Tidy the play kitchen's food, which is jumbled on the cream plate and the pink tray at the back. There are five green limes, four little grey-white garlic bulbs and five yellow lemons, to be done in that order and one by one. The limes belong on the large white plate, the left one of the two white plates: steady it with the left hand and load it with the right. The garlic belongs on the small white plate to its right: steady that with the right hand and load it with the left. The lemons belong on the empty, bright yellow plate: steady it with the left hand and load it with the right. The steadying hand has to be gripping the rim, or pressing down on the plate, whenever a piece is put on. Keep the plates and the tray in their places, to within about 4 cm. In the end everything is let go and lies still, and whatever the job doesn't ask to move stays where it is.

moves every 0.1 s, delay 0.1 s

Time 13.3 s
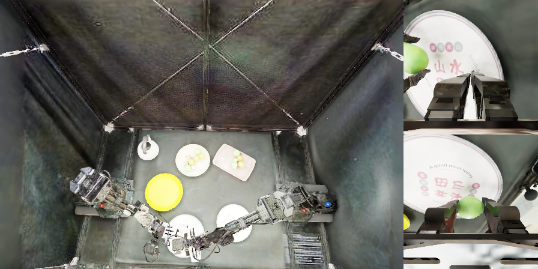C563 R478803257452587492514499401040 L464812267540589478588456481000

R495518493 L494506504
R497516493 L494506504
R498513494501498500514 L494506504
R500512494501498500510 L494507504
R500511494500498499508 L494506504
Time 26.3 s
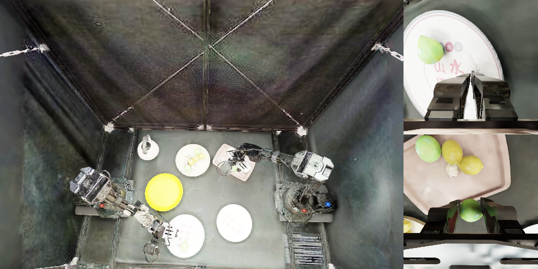C563 R541797349490599489561497421034 L464812267540589478588456481000

R473496466496498505490 L494507504
R474497466496499505490 L494506504
R474498466496499506490 L494506504
R474498466496499506490 L494507504
R474498466496499506490 L494506504
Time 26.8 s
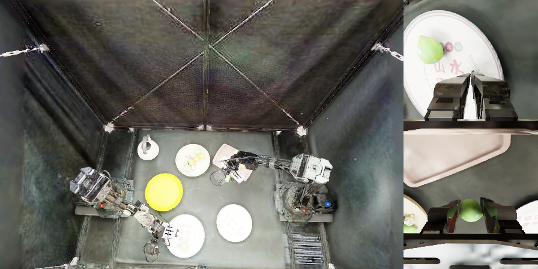C563 R531796335482597483562498421034 L464812267540589478588456481000

R474500466495499506490 L494507504
R474501465494499506490 L494506504
R475503465494499505490 L494507504
R475504464494499505490 L494506503
R475504465495499505490 L494506504
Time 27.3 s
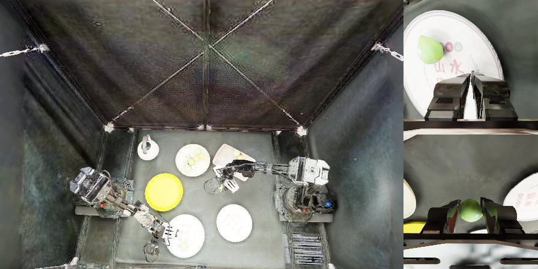C563 R521795322474594477563498422034 L464812267540589478588456481000

R475504465495499505490 L494507504
R475503465495499506490 L494506504
R475503464494499506490 L494506504
R475503465494499506490 L494507503
R475503465495499505490 L494507504
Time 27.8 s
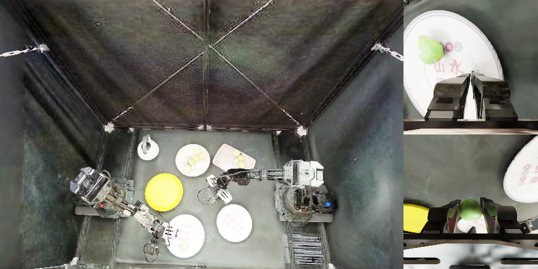C563 R509795307464588469563498422034 L464812267540589478588456481000

R475503465495499505490 L494506504
R475503464495498506490 L494506504
R476503464495499506490 L494506503
R476503464495499506490 L494506504
R476502464495499505490 L494507504
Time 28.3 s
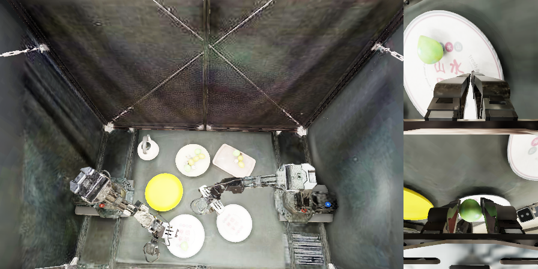C563 R499794295458583463563498423034 L464812267540589478588456481000

R476503464496499505490 L494507504
R476503464496498505490 L494506504
R476503463496498505490 L494506504
R476505464496498505490 L494506504
R476508465497499504490 L494506504
